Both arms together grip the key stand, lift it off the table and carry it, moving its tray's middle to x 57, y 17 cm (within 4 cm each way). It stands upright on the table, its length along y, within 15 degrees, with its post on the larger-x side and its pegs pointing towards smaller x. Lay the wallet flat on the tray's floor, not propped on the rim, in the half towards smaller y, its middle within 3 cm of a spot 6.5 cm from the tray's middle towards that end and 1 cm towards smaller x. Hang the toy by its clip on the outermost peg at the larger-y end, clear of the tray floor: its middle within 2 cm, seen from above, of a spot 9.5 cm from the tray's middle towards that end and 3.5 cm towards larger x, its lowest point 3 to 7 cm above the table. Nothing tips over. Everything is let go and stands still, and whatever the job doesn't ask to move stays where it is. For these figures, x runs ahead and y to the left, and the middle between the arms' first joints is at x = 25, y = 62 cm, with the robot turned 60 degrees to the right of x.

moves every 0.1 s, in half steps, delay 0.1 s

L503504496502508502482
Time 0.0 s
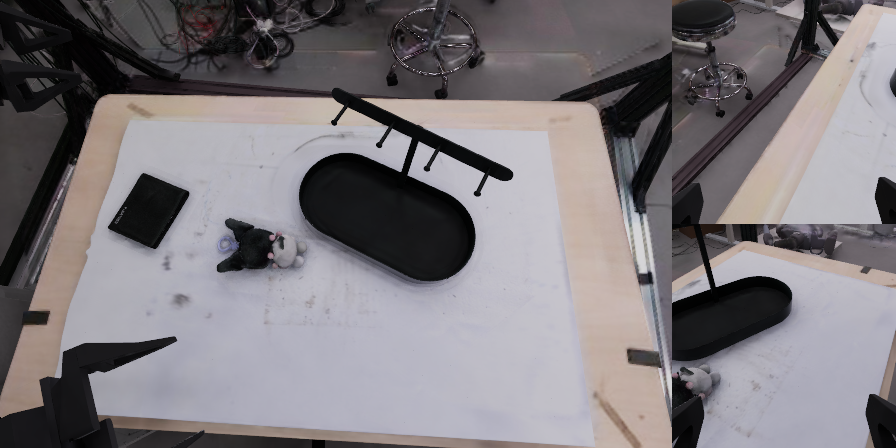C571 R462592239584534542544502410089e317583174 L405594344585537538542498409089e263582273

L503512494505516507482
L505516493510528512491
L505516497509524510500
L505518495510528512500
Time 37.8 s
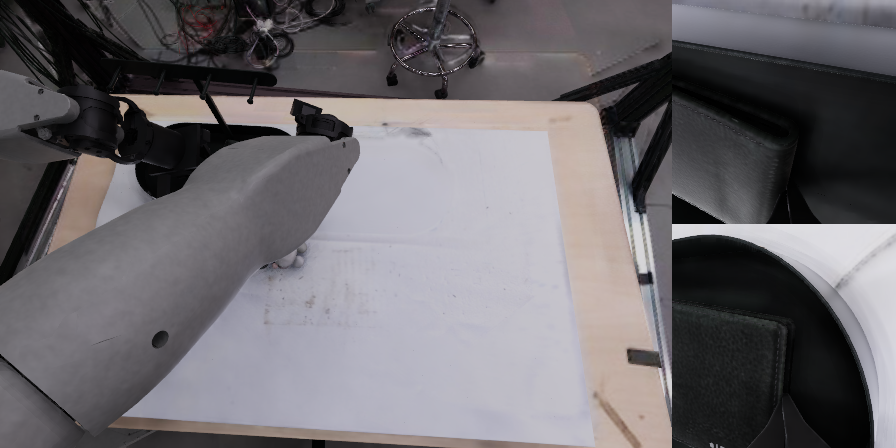C571 R471637318459587529589544492000e442542220 L443637323538590520408537507000e314589314

R492500509 L496502497
R492500509
R493502507
R493502507
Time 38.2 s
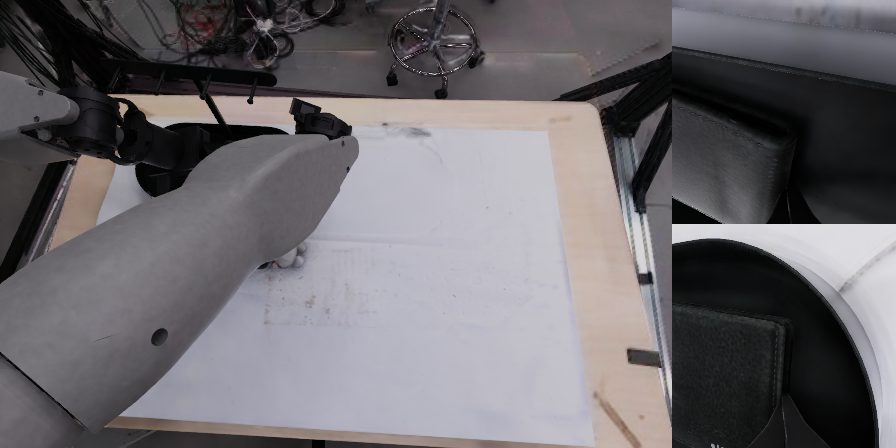C571 R471637319459587529589544492000e442542220 L443638323538590521407537507000e314589314

R493500507
R495500505
R495502505
R495502505e493508505
R495500505
R493504503
R495502503
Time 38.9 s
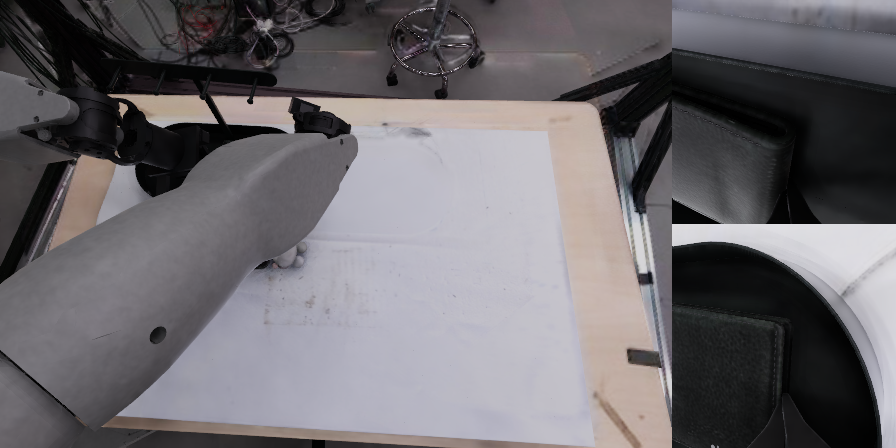C571 R470637319460587529589544493000e441543221 L443638323537590521407537507000e314589314

R495500503
R495500503
R495500503
R495500503
R495500503
R512500502500500502490 L490498500500500500490
R530500501 L477498502
R534494502 L477500504
R538486500497500491500 L479506507
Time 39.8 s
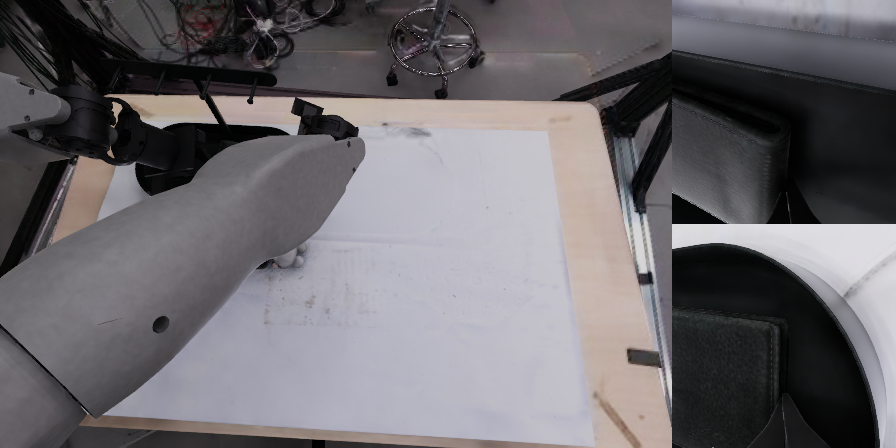C571 R470637320455584529587549494000e440542223 L442636321540589519408539508000e312589314

R541464495498500489500 L488508508501498506500
R546444489499502492500e521482471 L499506508
R546436491499504492500e524480465 L511504508
R547444487499506494500 L521502508
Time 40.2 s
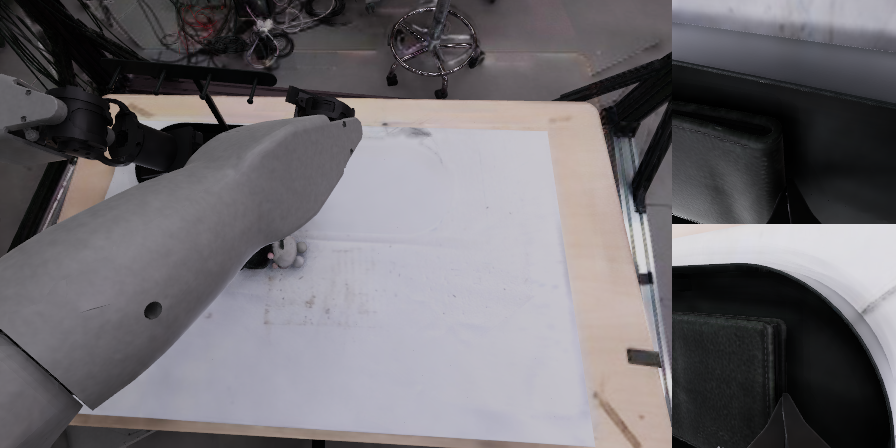C571 R470629323454584530587549496000e442541222 L442636322539590520408538507000e313589314

R546466479497504491500 L515504505
R544474481497504491500 L510504502
R539482484497504493500 L489504506
R541488487497504491500 L472506510
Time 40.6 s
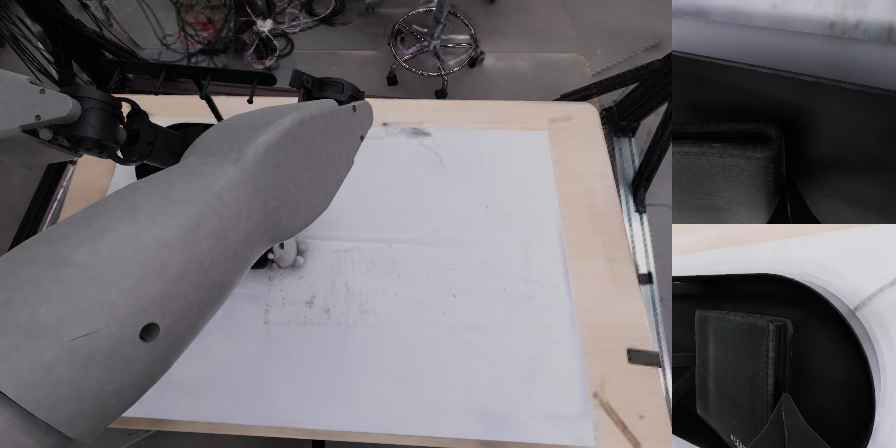C571 R472625321455584529587548495000e444539219 L446636322539590519408539507000e315589314

R538492490499504492500 L468494509
R536494490499504492500 L472482512
R538496488497504491500 L471470513503498507500
R541496487497504491500 L471462513
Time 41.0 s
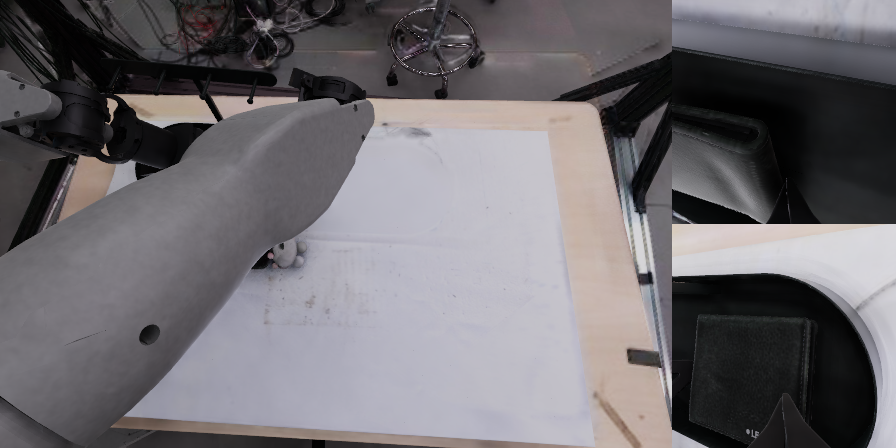C571 R472624321454584529587549496000e444538219 L443631321541589519409540508000e313589314

R530496491499504494500 L474480512501498506500
R521496493499502494500 L480502513501498506500
R513498496 L480516509501498508500
R511498496 L480518509503498509500
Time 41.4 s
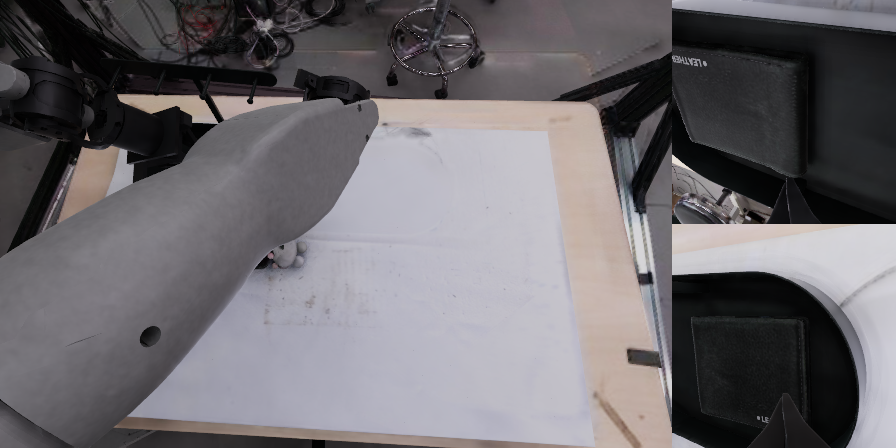C571 R474624320457586529588546494000e444538219 L443625321542589519409541508000e312589316

R504498499 L482518509503498509500
L482516509501498508500
L487512508
L493506505
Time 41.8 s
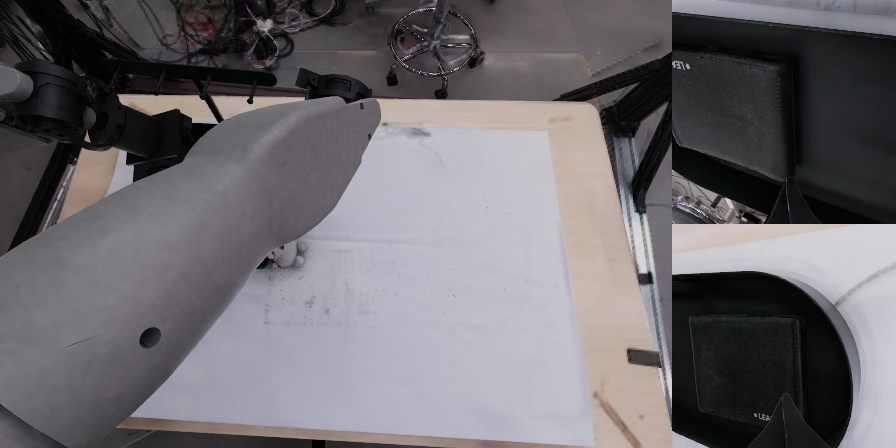C571 R475624320457586529589546494000e445538219 L441627322540590519408539508000e312589316

L497502504
hold
hold
hold
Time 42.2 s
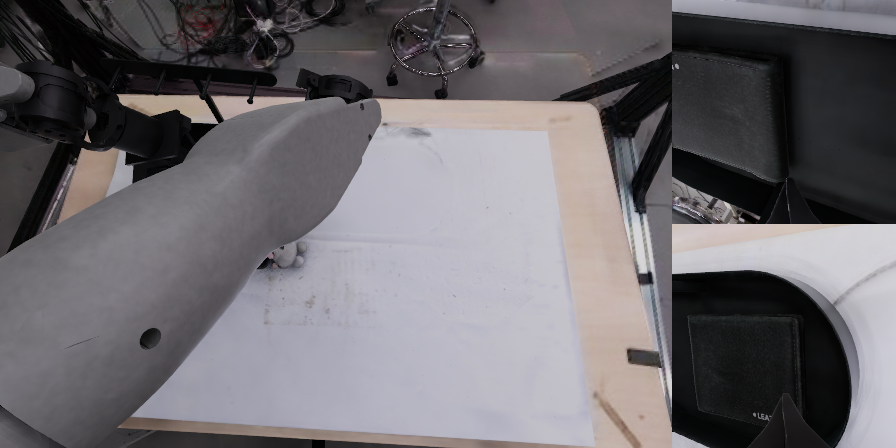C571 R475624320457586529589546494000e445537218 L441627322539590520408538507000e310589316

R503498482500494498540 L487490496
R508496463499488494540 L471480491
R515490423500470486540 L439458480
R519484396499456480540 L412444471
R513478395500448478540 L393434482
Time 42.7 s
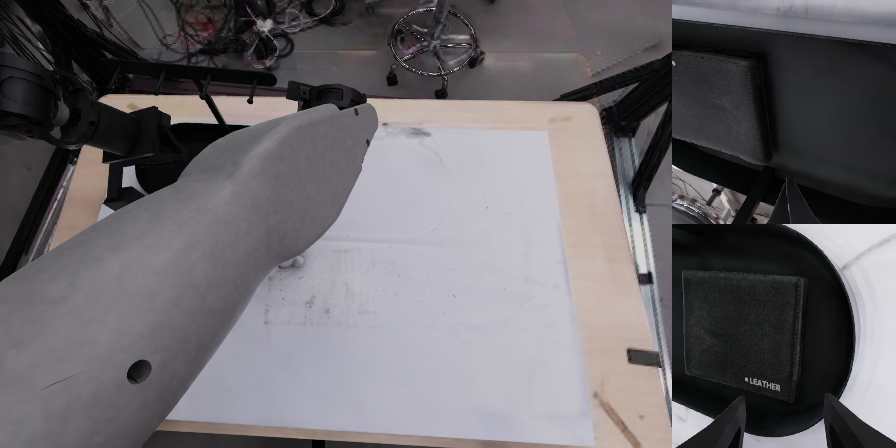C571 R475624308460590520592538513057e449534209 L431620319538590519408538508000e303588317

R505474412500446476532e520474416 L387432495
R486474437500444474515e510490431 L389430522
R467486452502444476505 L393430533
R450500461499442480500 L405436537
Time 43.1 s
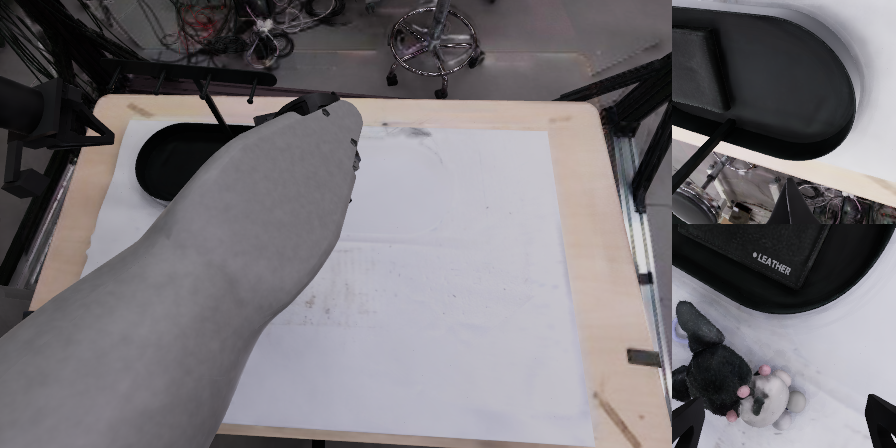C571 R476619293475597507585519548088e453527196 L409605322539590520408538507000e285585322

R458494471498444477500 L416444533e422458554
R470482485500444476500e498502473 L442462517e446466546
R478476496502444476500e494514473 L462476512
R471488491502444478500 L483490505
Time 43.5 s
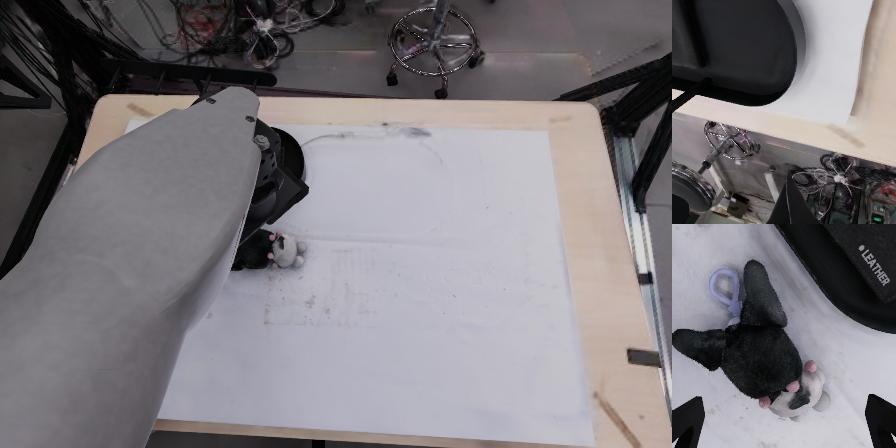C571 R470615291493600500561505579088e454525190 L397597328538590521408537508000e274579330

R457510477495444479500 L494498497
R466504482497450481500e494514477 L497500493
R484492497501454480500e488524476 L499500494e497492516
R490510498502470488500 L499500494e499490518
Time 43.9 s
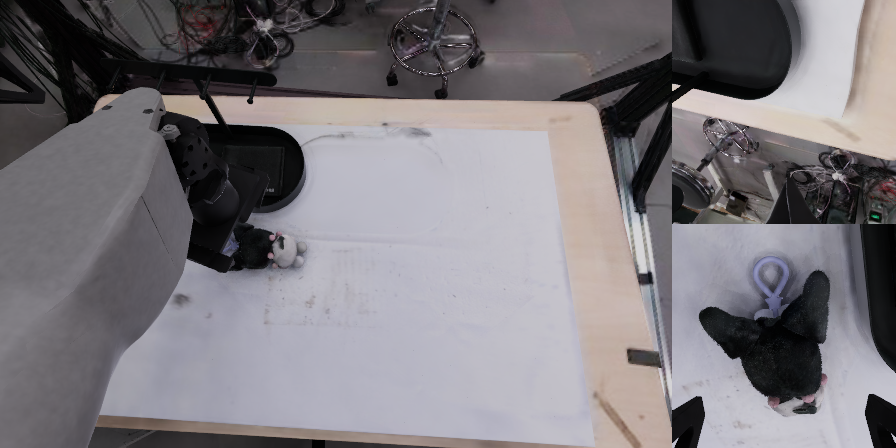C571 R465616288509600499528499596088e453526187 L396597327538590520408537507000e272578331

R485538483497482495500
R490530486496492499500e485532491 L504496503
R493512495e487528492
R492508499
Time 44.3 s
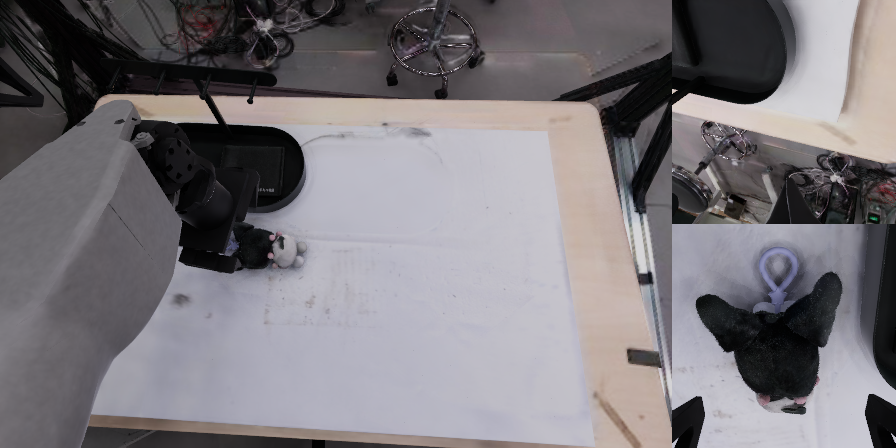C571 R463620286512599498520500598088e452530185 L396597327538591520407537508000e272577333

R495508495
R496504497
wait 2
R511524494
R522540489
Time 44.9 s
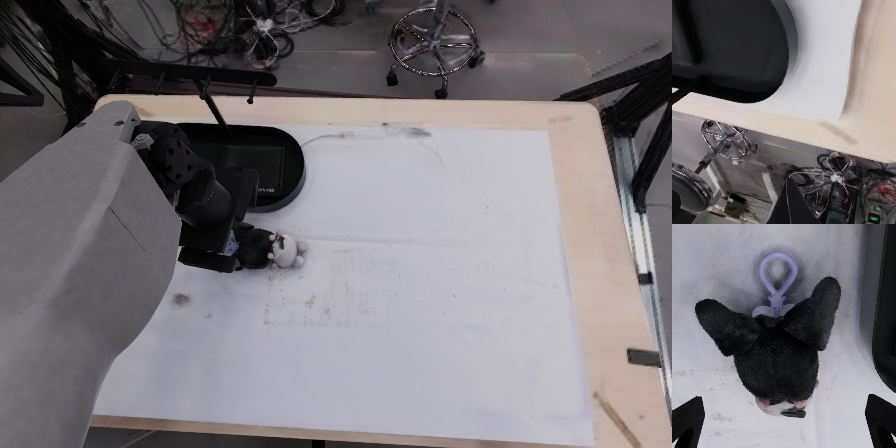C571 R464621286512599498520499598088e450532184 L396597327538590520407537507000e272577333

R521546485500500500500e475546490
R506544491e471554491
R491546494
R489542492
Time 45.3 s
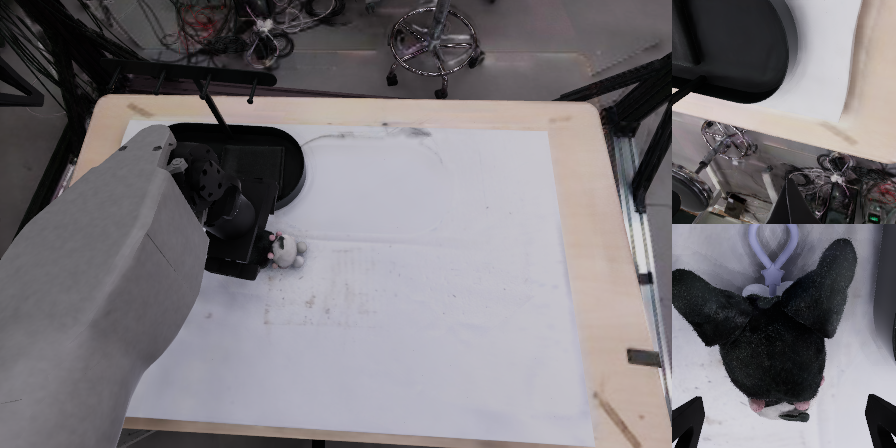C571 R468628283512599498520499598088e448538183 L396597327538590520407537507000e272577333

R496528497
R497518508e483528503
R497514508e481530503
R491520505
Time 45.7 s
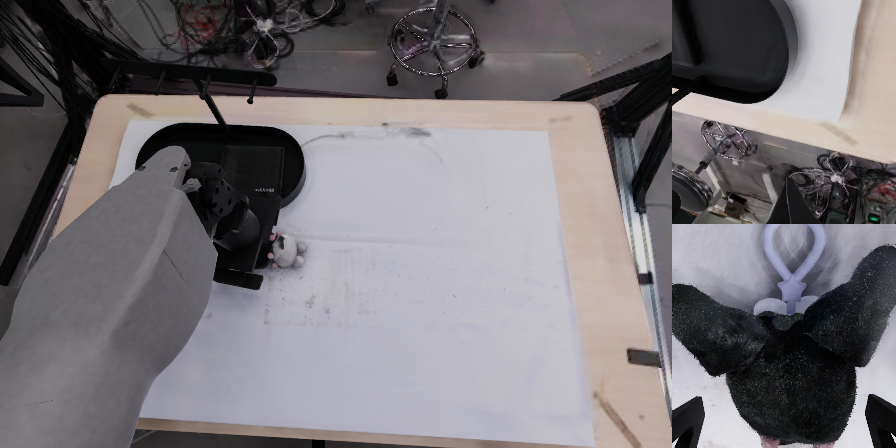C571 R470631284513599499520498598088e445541183 L396597327538590520407537507000e272577333

R487528496
R492522501
R495510505
R497504506
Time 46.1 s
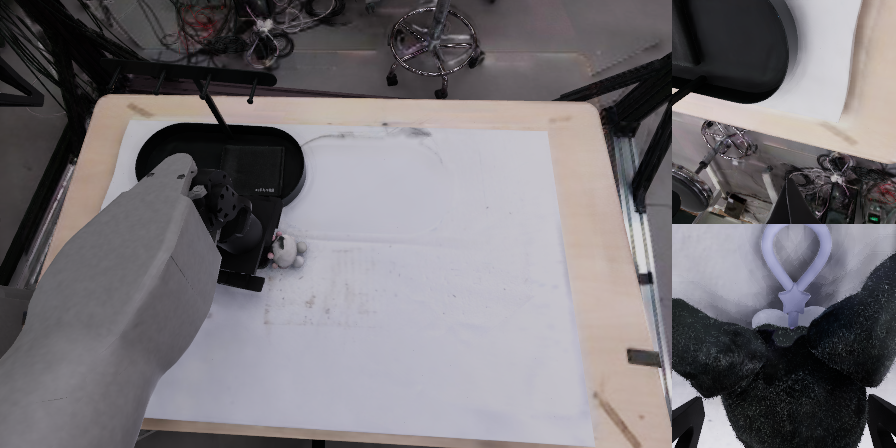C571 R469635283512599498521500598088e444544183 L396597327538590520407537507000e272577333

R495502505
R495502505
R495502505
R495502505
R495502503
hold
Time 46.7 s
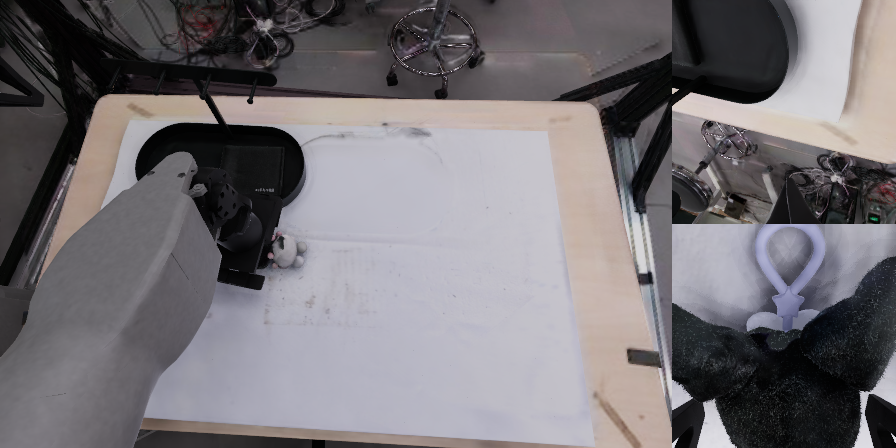C571 R468636283512599498520500598088e444544184 L396597327538590520407537507000e272577333

R498500500500498500495
R498500500500498500495
R500500498500500500490
R502498500500500500490
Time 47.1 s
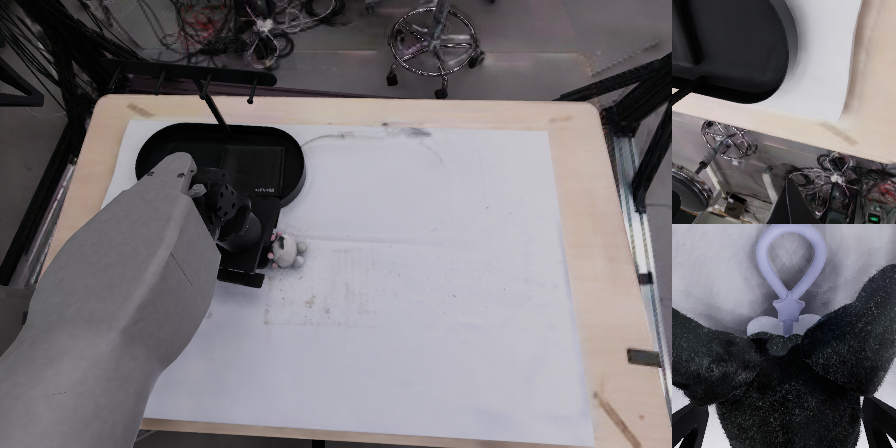C571 R468636283512599498520500598081e444544184 L396597327538590520407537507000e272577333

R502500500500500500490
R500500498500500500490
R500498500500500500490
R500500500500500500490
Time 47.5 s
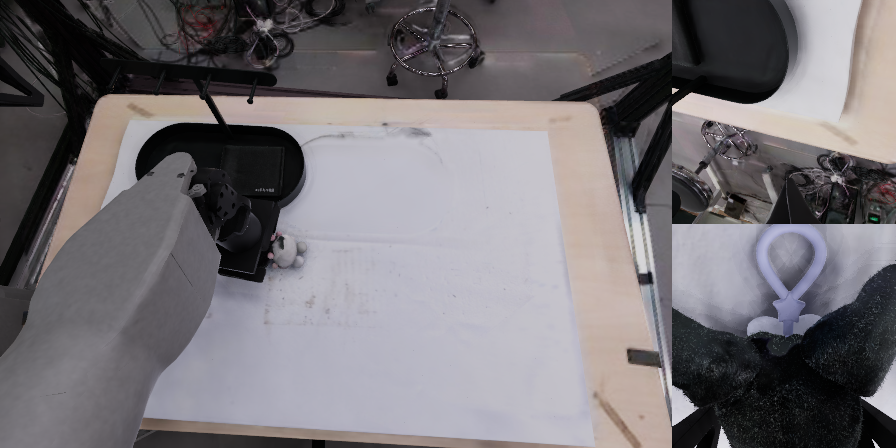C571 R468636283512599498520500598064e444544184 L396597327538590520407537507000e272577333

R502500500500500500490
R502500500500500500490
R500500500500500500490
R500498500500500500490
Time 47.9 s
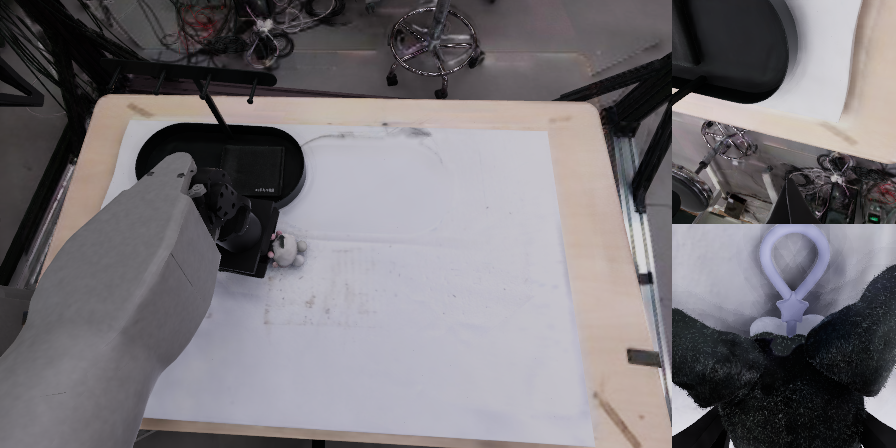C571 R468636283511599498520500598055e444544184 L396597327538590520407537507000e272577333

R500498500500500500490
R500500500500500500490
R500500500500500500495
R500500500500500500495
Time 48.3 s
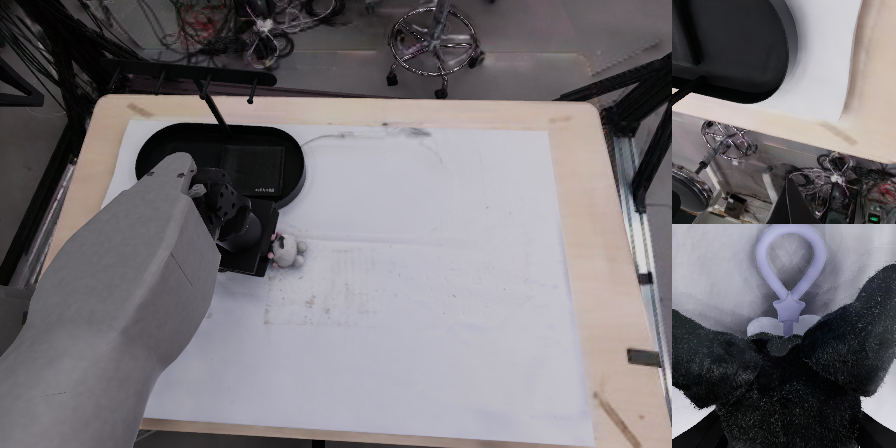C571 R468636283511599498520500598053e444544184 L396597327538590520407537507000e272577333

R500500500500500500495
R500500500500500500505
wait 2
R500482500
R500464500
R491440505505506505500
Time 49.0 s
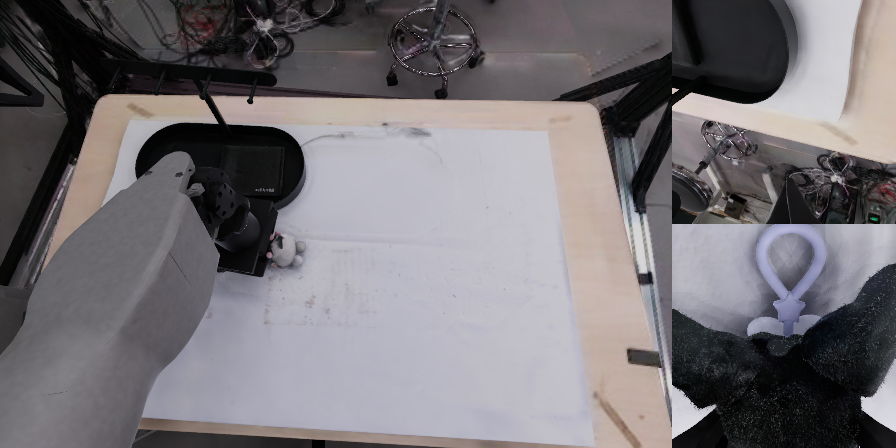C571 R466634283511599497518501598053e444543183 L396597327538590520407537507000e272577333

R494420509513512506500
R488432514526520514500
R471456513533528522500
R458480511536530526500e465534440
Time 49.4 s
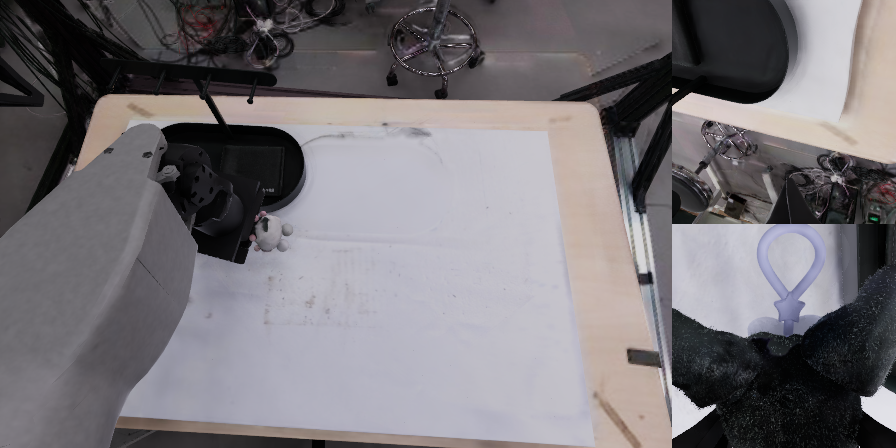C571 R464618290502599516532485593054e444542176 L396597327538590520407537507000e272577333

R445502501534528530500e456544438
R437506504535528532500
R440502506534528530500
R446496509534528528500
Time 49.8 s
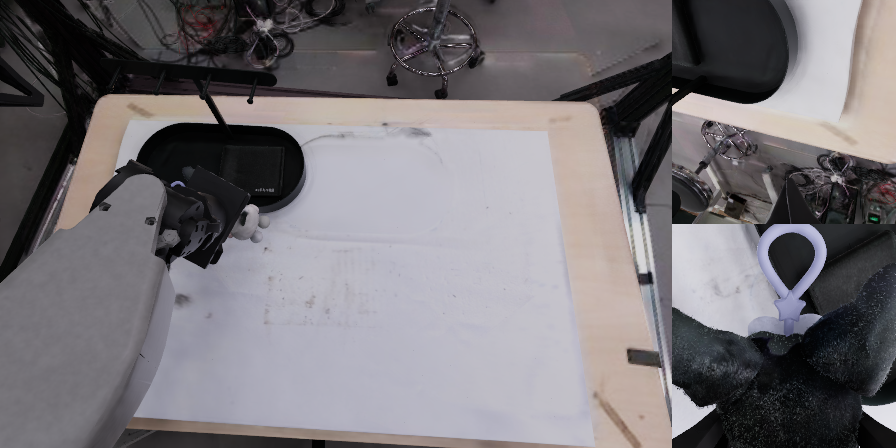C571 R453616292487590541554471579054e436549166 L396597327538590520407537507000e272577333

R449492514536528528500
R445496511536528528500
R442502509536528530500
R438504510536526530500
